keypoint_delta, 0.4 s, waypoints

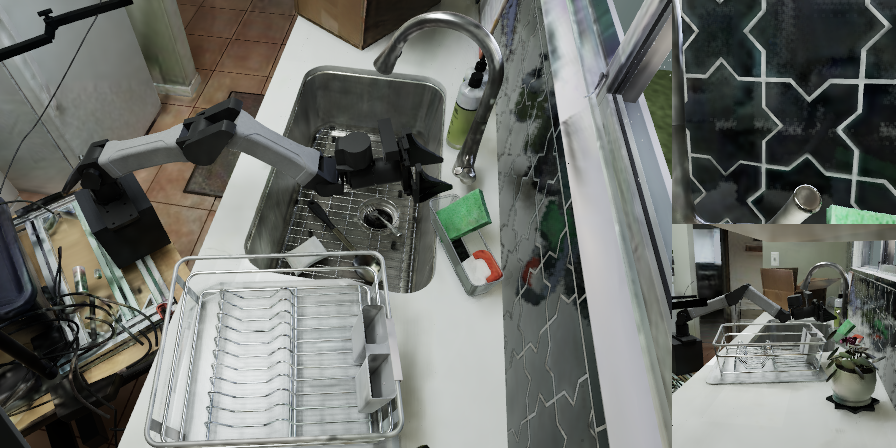R 227 730 662, 98 -15 10, 10 -1 -99, 74. Camera 1093, 0 81 59, 100 0 0

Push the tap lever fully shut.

R518493491504495491496496490
